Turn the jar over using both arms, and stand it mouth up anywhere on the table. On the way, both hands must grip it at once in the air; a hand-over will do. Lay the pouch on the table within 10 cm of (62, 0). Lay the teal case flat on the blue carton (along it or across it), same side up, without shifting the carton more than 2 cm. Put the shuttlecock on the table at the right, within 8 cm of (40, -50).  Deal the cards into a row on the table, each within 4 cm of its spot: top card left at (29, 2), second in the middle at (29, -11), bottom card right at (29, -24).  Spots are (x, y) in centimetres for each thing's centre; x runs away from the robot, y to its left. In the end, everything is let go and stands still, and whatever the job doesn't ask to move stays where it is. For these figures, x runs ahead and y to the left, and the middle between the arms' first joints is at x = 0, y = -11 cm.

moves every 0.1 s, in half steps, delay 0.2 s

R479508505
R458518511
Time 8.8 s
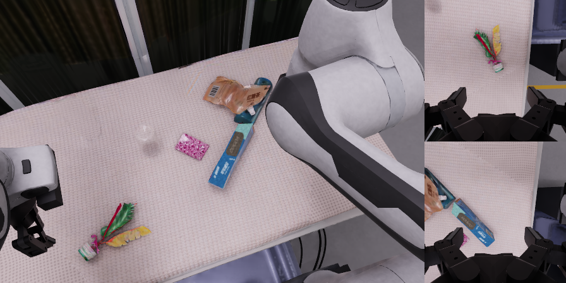C564 R540648327501600503537502407085e583565216 L425651281500600497536497407085e465564172

R423534522
R405542528
R391546532
R389546533497502501500
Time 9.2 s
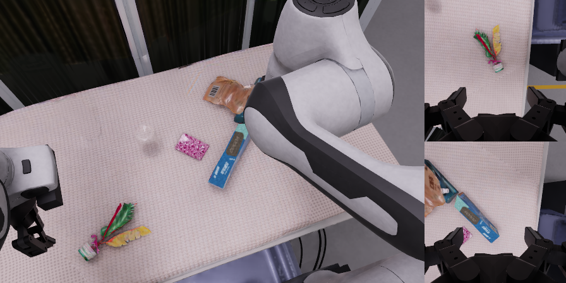C564 R527654331501600503537503407085e579561225 L425651281500600497536497407085e465564172

R386546534
R386548534
R385548532
R385548532
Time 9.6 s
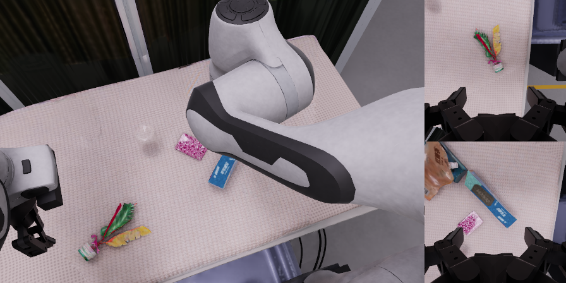C564 R507663336500600502536502407085e570557242 L425651281500600497536497407085e465564172

R388546535498502499500
R388548537
R388548537
R386550534
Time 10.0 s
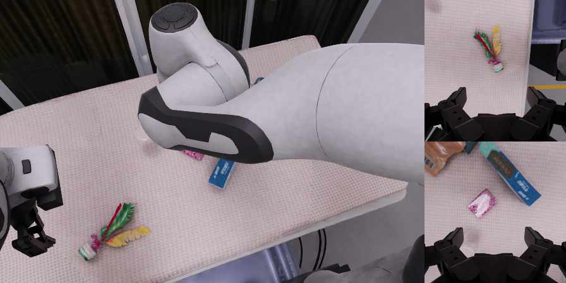C564 R481674344500600501535501406085e555560265 L425651281500600497536497407085e465564172

R395554529
R403558530
R435554522498500499500
R461550516
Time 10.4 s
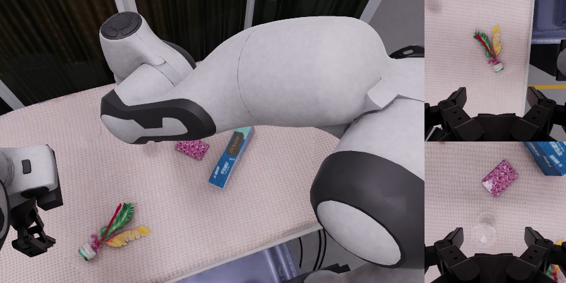C564 R459686349500600501535501406085e544569281 L425651281500600497536497407085e465564172

R489526507
R495506502
R498496499
hold
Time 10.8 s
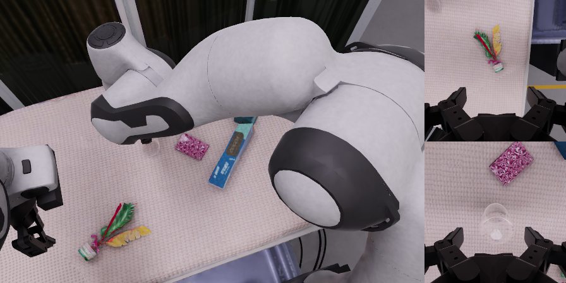C564 R454692351500600500535500406085e538574288 L425651281500600497536497407085e465564172

hold
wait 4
R501518496
R501534492
R500548494
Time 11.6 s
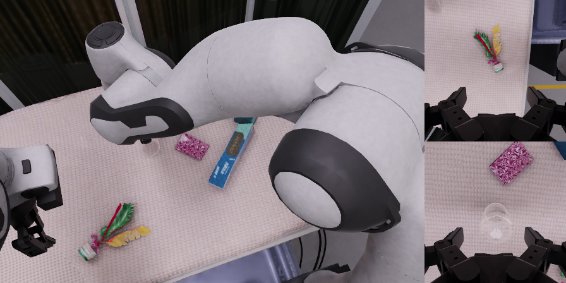C564 R454692351500600500535500406085e538575288 L425651281500600497536497407085e465564172

R501548498
R501538503
R500530500
R498516499500500500460
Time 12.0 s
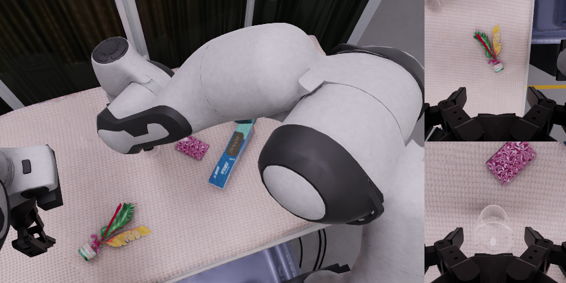C564 R455702350500600499535499406085e536577290 L425651281500600497536497407085e465564172

R498504499500500500460
R499498502502500501460
R500498500500500500460
R501500498500502500460
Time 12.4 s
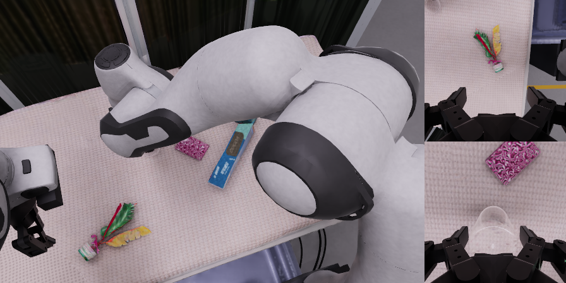C564 R454704350500600500535499406067e535579291 L425651281500600497536497407085e465564172

R500500500499502502460
R500500500499500502460
R500500500500500500460
hold
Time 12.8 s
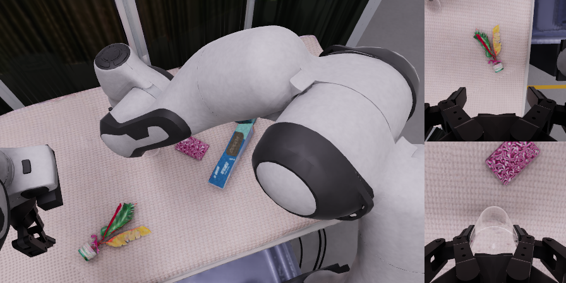C564 R454704350500600500535500406053e535578291 L425651281500600497536497407085e465564172

hold
hold
hold
R500482500499500504490 L509506518505500487500
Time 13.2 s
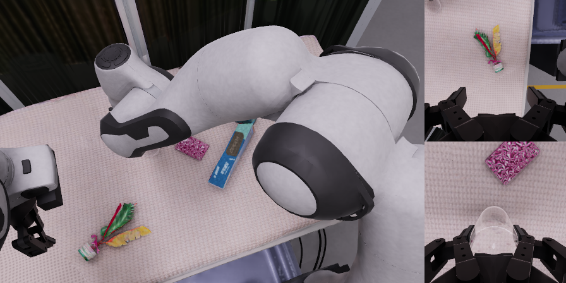C564 R454704350500600500534500406053e536578291 L425651281500600497536497407085e464564173

R500466500497500508490 L517512536511500474500
R501456496489498532490 L523520557517500457500
R505460491480498550490 L528522565519500452500
R518464491476500562490 L531520570520500448500
R521458488477500560490 L531520570520500450500
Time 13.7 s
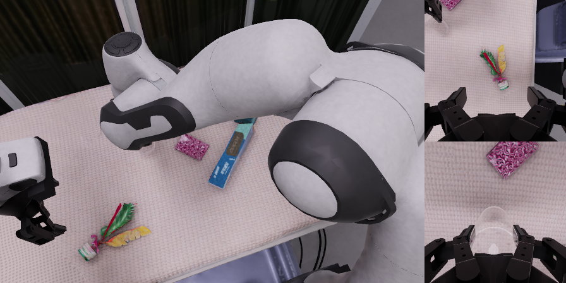C564 R454696350480598493535500406053e542574290 L430654291527596508536498407085e458561180

R515446480478500562490 L531520570520500448500
R525444477479500560490 L528520571520500448500
R538440477479498560490 L533520575520500450500
R542436477479498560490 L536520580519500452500
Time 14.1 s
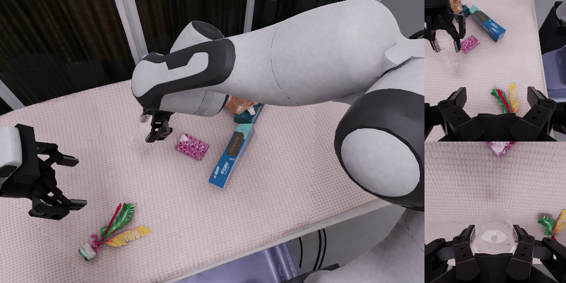C564 R459687347442579478534499406053e557570291 L437658304560578521535498407085e448558196

R542436477480500559490 L540520580521500452500
R545442475480502557490 L537520576522500450500
R540446478480502557490 L536516566522500448500
R538448482480500559490 L537512559520500448500
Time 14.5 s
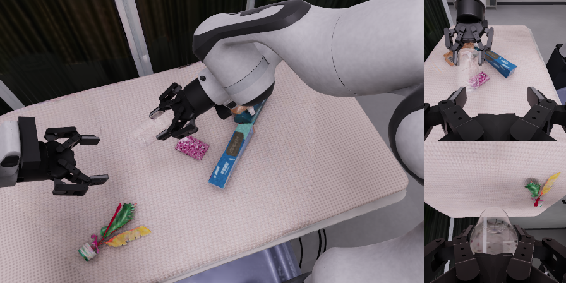C564 R466676343418548469535499406053e569568290 L444662318580552529535499406085e443559216

R533456484481500555490 L537506545520500450500
R532462486483500549490 L536502536522500450500
R518478491491502526490 L538500526514498465500
R503492499497500508490 L537502521509498480500
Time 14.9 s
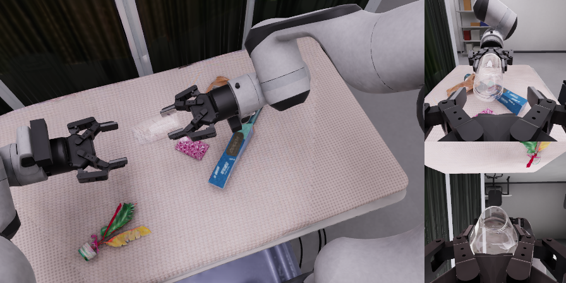C564 R474666339407507465535499406053e579572295 L452664328593515534535499406085e441566241

R493498502 L541494521504500495500
R494496500 L540494518
L539502516
L540500514
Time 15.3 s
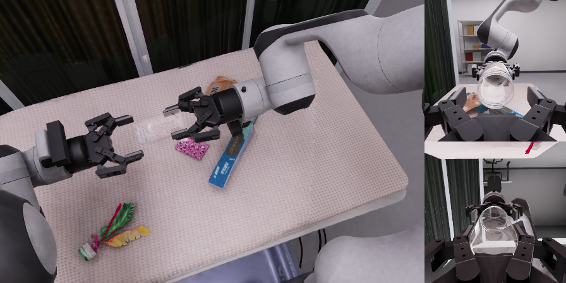C564 R475664338407500464536499407053e583574297 L461664333594501535535500406085e441571249

L523500508500498500460
L507500505500500500460
L496500501500500500460
L498500499501500498460
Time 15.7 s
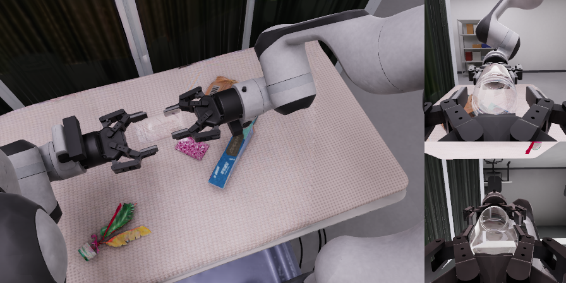C564 R476664339406500465535499407053e583574297 L467664335594501535535500406077e443570248

L500500500498500499460
L503500499498500499460
L503500499500500500460
L503500499500500500460
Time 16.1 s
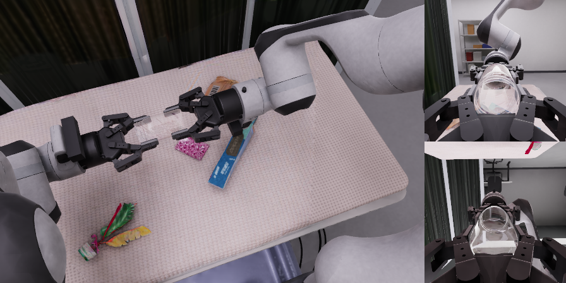C564 R476664338406500465535499406053e583574297 L466664335593500536536500407051e443570249

L503500499500500500460
hold
R499500502500500500532
R499500502500500500532
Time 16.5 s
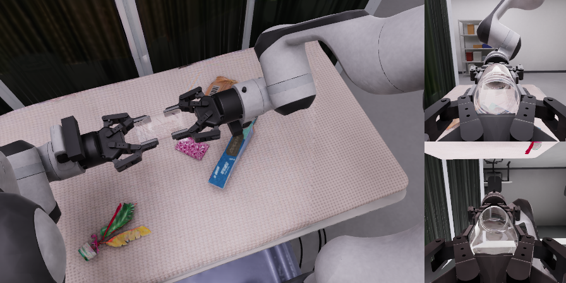C564 R476664338406500465535499406053e583574297 L466664335593500536536500407051e443570248

R501500503500500500532
R502502501500500500524
R528502505500500500515 L492500504
R552502516500500500506 L495498502
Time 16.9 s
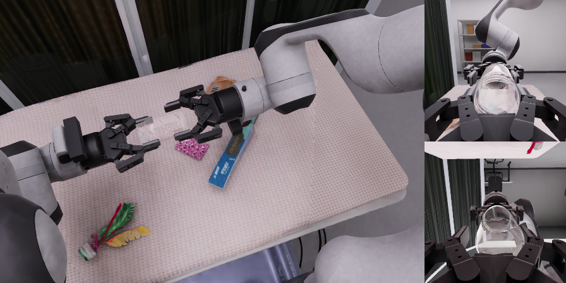C564 R475664339406500465535500406079e583574297 L467664335594500535535500406051e443570248

R595494520504500489500
R616488519508498477500
R630478509514498460500 L480512495495500515490
R631474501516498453500 L462524489488500530490
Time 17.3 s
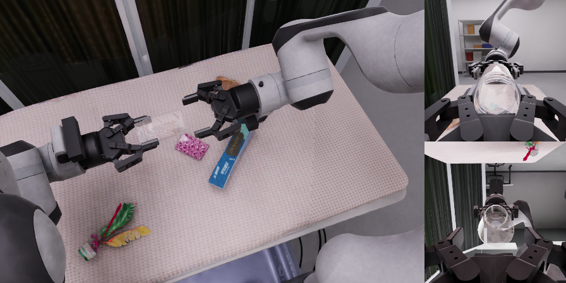C564 R492663344406508466534500406085e582570290 L466664335593500536536500407051e443569247

R635476496518498447500 L437532480482500547490
R633474495518498449500 L431536474479502554490
R633478500517500451500 L427546472478500558490
R635478501515500452500 L428544475478500556490
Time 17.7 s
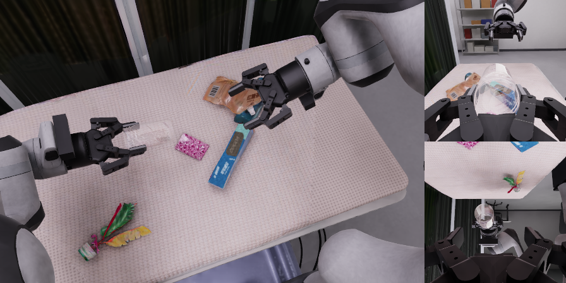C564 R516659345415542469535501406085e571560270 L457670332590527534535500406051e443566242

R637478501515500450500 L427544472478500558490
R635474502517498451500 L427544472478500558490
R635476502518500449500 L421546470478500556490
R635478501518500449500 L416554468480500552490
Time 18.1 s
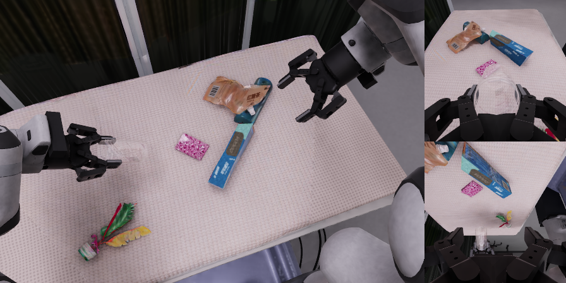C564 R548653347439576478535501406085e559558254 L439680327566570525535500406051e445562232

R637478501517500451500 L419558472479500554490
R635476501517500451500 L428556475478500556490
R631478501516500453500 L451554483477500560490
R623480500516500453500 L462552487477500560490
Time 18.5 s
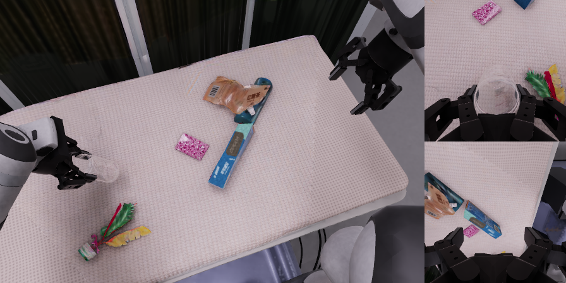C564 R573649348467594489535501406085e551559247 L424690322538591515535500406051e446561231

R596486499511500463500 L479542493482500545490
R573492498507500473500 L489532496490498528490
R535498497504500489500 L490524499496498511490
R514500496 L494522498
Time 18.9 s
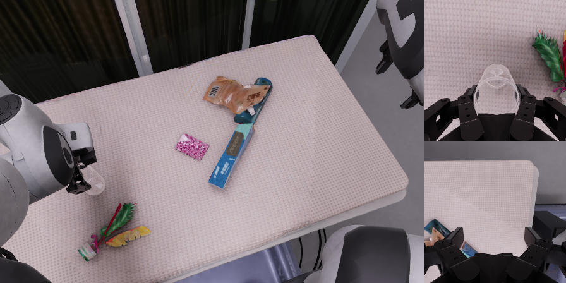C564 R595644349496600499535500406085e546561242 L418700319504600501535500406051e449563236

R499500496 L500514500
L499504502
hold
hold
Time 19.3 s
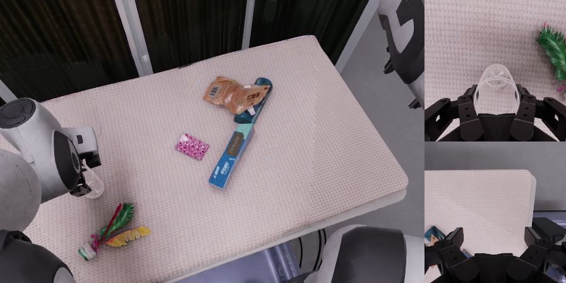C564 R598644349500600500535501406085e545561242 L417704319500600500535500407051e450564239

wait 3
L500498500500500500534
L500498500500500500534
L500498500500500500534
L500500500500500500526
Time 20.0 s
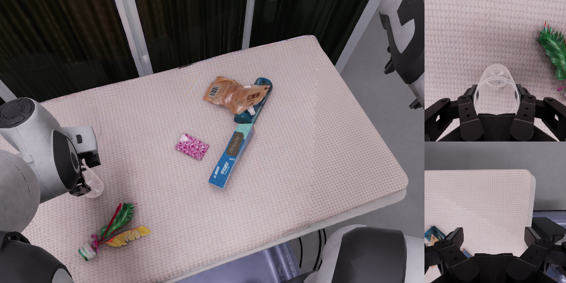C564 R598644349500600500535500406085e545561242 L417704319500600500535500406055e450564239

L500476500500500500517
L500454500500500500508
L501434473500488500479
L504434446499474502479
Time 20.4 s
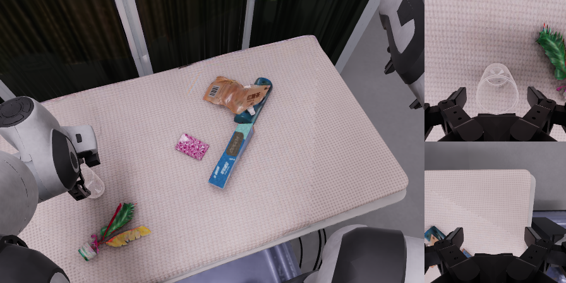C564 R598644349500600500535500406085e545561242 L417701319500600500535500406085e450563236

L510466404499474502482
L513494384500478500492
L511520372500478500500
L511524379501476503500
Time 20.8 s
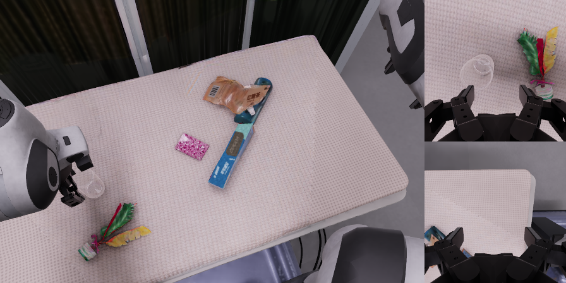C564 R598644349500600500535500406085e545561242 L419691303501600499551499414064e445558214

L513538396501474503500
L509554412502472501500
L504562451502476501500
L503558480501480503500
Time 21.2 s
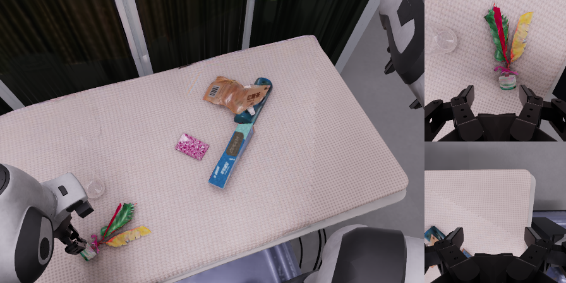C564 R598644349500600500535500406085e545561242 L421699280501600499567499426064e443558200

L499532502499490502500
L501512503
L499494504
L500496500
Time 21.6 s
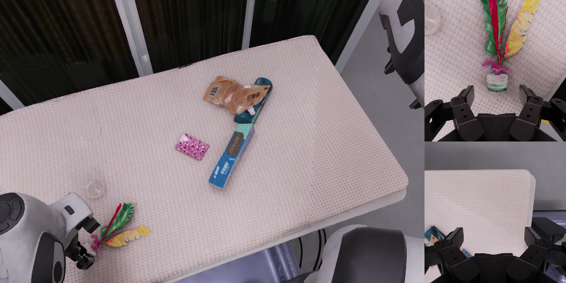C564 R598644349500600500535500406085e545561242 L421707277500600500573500432064e444557206

hold
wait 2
L500520500
L501540498
L500556500
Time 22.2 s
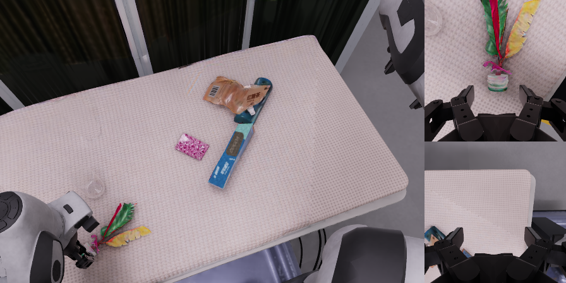C564 R598644349500600500535500406085e545561242 L421706277500600500573500432064e444557207

L501556503
L499542504
L499534504
L501516504502500501460
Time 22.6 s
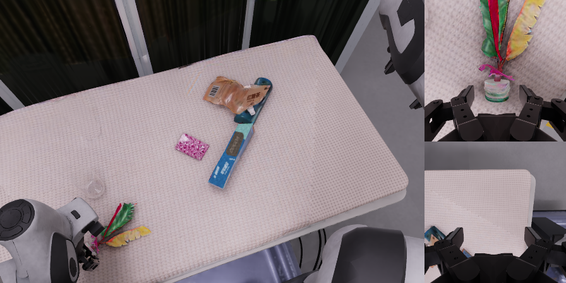C564 R598644349500600500535500406085e545561242 L421718277500600499573500432064e445559223

L501506503500500500460
L499498502500500500460
L500498500501500498460
L499498502501500498460
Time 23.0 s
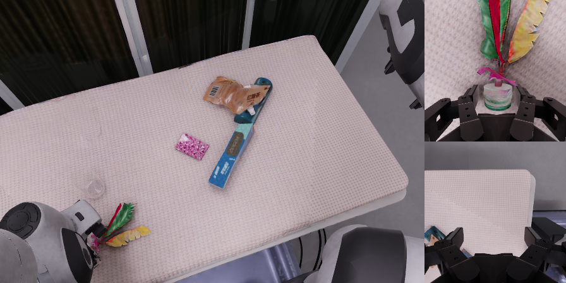C564 R598644349500600500535500406085e545561242 L421720277499600499573500432041e447561230

L502500501500500500469
L502500501500500500473
L502500501500498500473
L500500500500498500473
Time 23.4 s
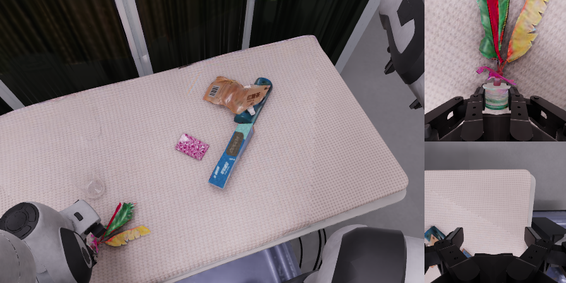C564 R598644349500600500535500406085e545561242 L421720277500600500573500432028e447561230

hold
hold
hold
hold
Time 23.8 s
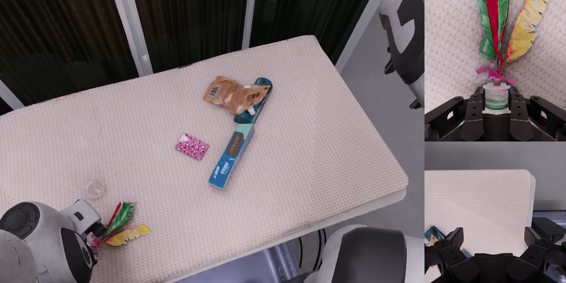C564 R598644349500600500535500406085e545561242 L421720277500600500574500432028e447561229

L500472500
L502446501500498500490
L528412510501492498490e465476339
L549396517500488500490e481486328
L587422535499488502490
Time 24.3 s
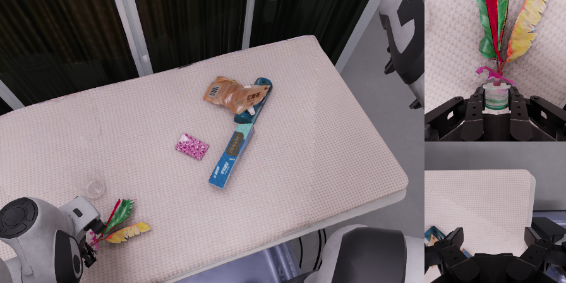C564 R598644349500600500535500406085e545561242 L422714278500600500575500433027e445559220

L615462546497488501490
L629498556497488501490
L624500558498490499490
L618500556500490500490
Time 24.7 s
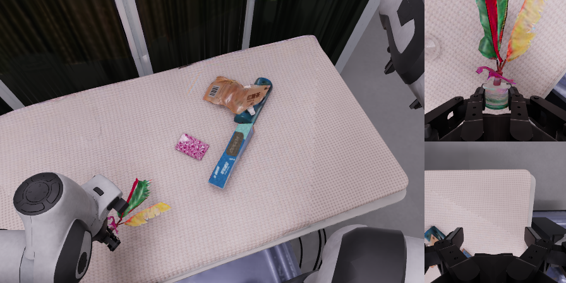C564 R598644349500600500535500406085e545561242 L445700287500600500581500441027e445557203

L621502555500488500490
L624502556500488500490
L624502558498490499490
L623502555498490499490
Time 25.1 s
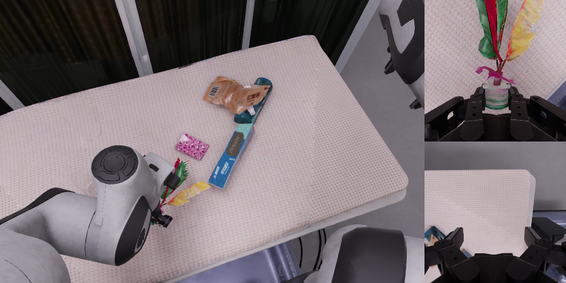C564 R598644349500600500535500406085e545561242 L470700298500600500585500448027e453558215

L623500555500490500490
L623502555500490500490
L621502555498488499490
L623502555497488501490
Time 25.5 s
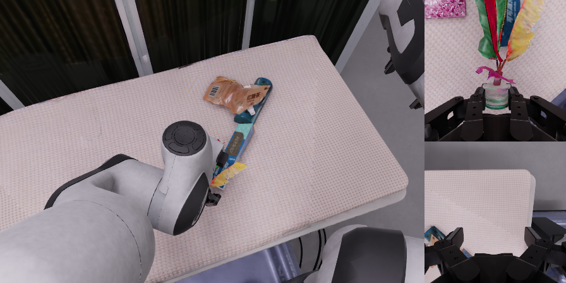C564 R598644349500600500535500406085e545561242 L492700308500600501588500453027e462560226

L624502556497490501490
L625502554500490500490
L622502557500490500490
L621504555498490499490e550548558
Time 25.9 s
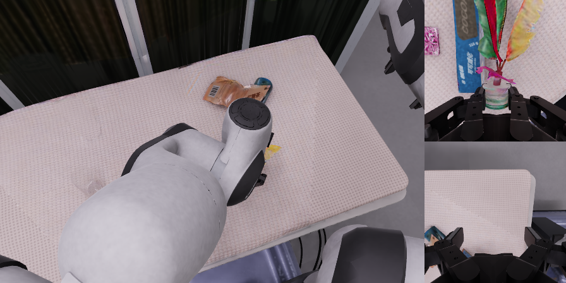C564 R598644349500600500535500406085e545561242 L518700319500600500592500460027e474566237

L624504556497488501490e552556558
L624510558497488501490
L623516555499490502490
L609546546498490499490
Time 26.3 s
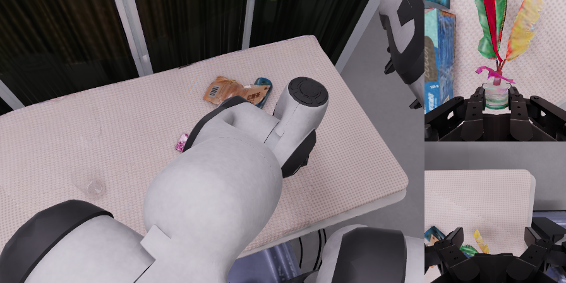C564 R598644349500600500535500406085e545561242 L546701332500600500595500469027e486578249

L590570540500488500490
L548580527498488499490
L525570513500492500490
L506542502
